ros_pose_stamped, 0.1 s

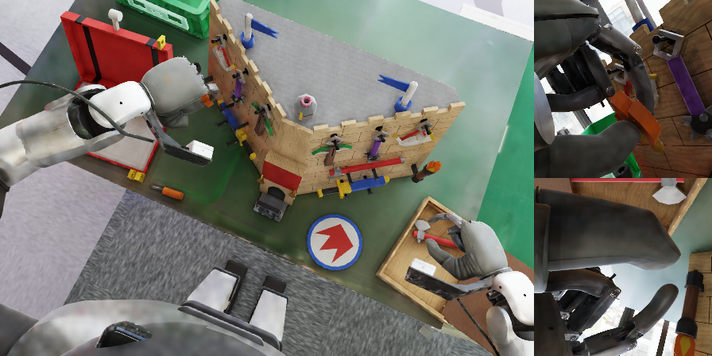R 386 -315 146, 2 39 -92, 97 23 12, 33, tips 97 94 121, 81 158 120, 44 105 59, 26 112 67, 5 111 69. L 458 199 232, 42 -6 -90, -68 64 -36, 10, tips 46 -114 133, 37 -143 127, 12 -108 69, -7 -113 76, -29 -111 74. Camera 183 -33 974, 22 9 -97, 36 -93 0
right_pose: {position: {x: 0.3858, y: -0.3145, z: 0.1457}, orientation: {x: -0.598, y: -0.776, z: -0.165, w: 0.113}}
right_gripper: {position: 0.0330}
right_thumb: {thumb_x: 0.0971, thumb_y: 0.0944, thumb_z: 0.1211}
right_index: {index_x: 0.0805, index_y: 0.1580, index_z: 0.1196}
right_middle: {middle_x: 0.0442, middle_y: 0.1048, middle_z: 0.0595}
right_ring: {ring_x: 0.0259, ring_y: 0.1119, ring_z: 0.0671}
right_little: {little_x: 0.0049, little_y: 0.1114, little_z: 0.0694}
left_pose: {position: {x: 0.4583, y: 0.1993, z: 0.2317}, orientation: {x: -0.408, y: 0.886, z: -0.120, w: 0.183}}
left_gripper: {position: 0.0096}
left_thumb: {thumb_x: 0.0458, thumb_y: -0.1143, thumb_z: 0.1331}
left_index: {index_x: 0.0371, index_y: -0.1426, index_z: 0.1271}
left_middle: {middle_x: 0.0119, middle_y: -0.1079, middle_z: 0.0692}
left_ring: {ring_x: -0.0071, ring_y: -0.1130, ring_z: 0.0756}
left_little: {little_x: -0.0289, little_y: -0.1105, little_z: 0.0742}

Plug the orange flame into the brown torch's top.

right_pose: {position: {x: 0.3967, y: -0.3587, z: 0.1107}, orientation: {x: -0.630, y: -0.768, z: -0.098, w: 0.066}}
right_gripper: {position: 0.0255}
right_thumb: {thumb_x: 0.0971, thumb_y: 0.0950, thumb_z: 0.1211}
right_index: {index_x: 0.0799, index_y: 0.1515, index_z: 0.1191}
left_pose: {position: {x: 0.4956, y: 0.2459, z: 0.2140}, orientation: {x: -0.486, y: 0.856, z: -0.076, w: 0.158}}
left_gripper: {position: 0.0000}
left_thumb: {thumb_x: 0.0458, thumb_y: -0.1141, thumb_z: 0.1332}
left_index: {index_x: 0.0370, index_y: -0.1424, index_z: 0.1271}
